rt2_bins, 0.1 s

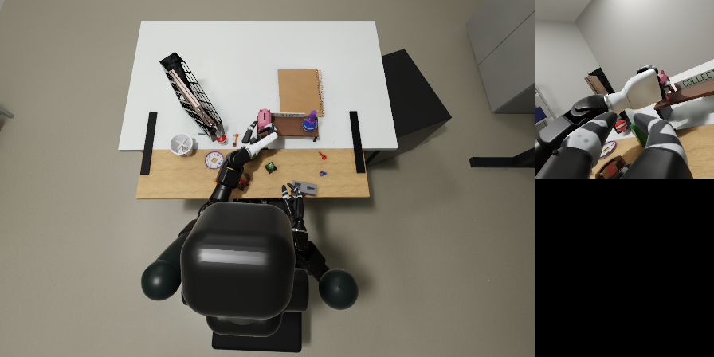R 340 -101 161, 85 49 20, 52 -70 -48, 15, tips 6 55 210, 13 87 202, -3 55 138, -25 64 135, -47 75 136. L 619 -11 122, 98 1 -22, -1 -100 -9, 53, tips 5 38 184, 15 141 186, 25 88 133, 47 96 126, 69 107 120. Camera 31 -35 1120, 32 0 -95, 4 -100 1

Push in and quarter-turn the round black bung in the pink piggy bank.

0 128 128 128 128 128 128 195 128 128 128 128 128 128 128 128 128 128 128 128 128 128 128 128 128 128 128 128 128 227 128 128 128 128 128 128 128 128 128 128 128 128 128 128 128
